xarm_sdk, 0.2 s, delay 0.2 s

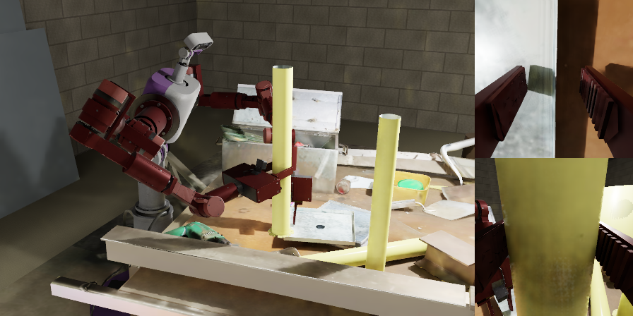R 520 -387 326, 71 70 13, 70 -71 -1, 58. L 536 -167 48, -1 -19 -98, -100 3 0, 41. Base. Head -12 49. Camera 587 -1886 904, -12 93 -34, 99 13 0
right.set_servo_cartesian([520.5, -387.4, 326.2, -2.3, -82.3, -133.0])
right.set_gripper_position(539)
left.set_servo_cartesian([536.1, -167.4, 48.1, -179.9, -11.1, -92.0])
left.set_gripper_position(374)
base.move(0.0, 0.0, 0.0)
head.move(-12.4, 48.6)

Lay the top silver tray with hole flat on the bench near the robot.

right.set_servo_cartesian([520.6, -387.2, 326.2, -1.6, -82.3, -133.7])
right.set_gripper_position(163)
left.set_servo_cartesian([538.1, -167.1, 47.9, -179.8, -11.2, -92.2])
left.set_gripper_position(0)
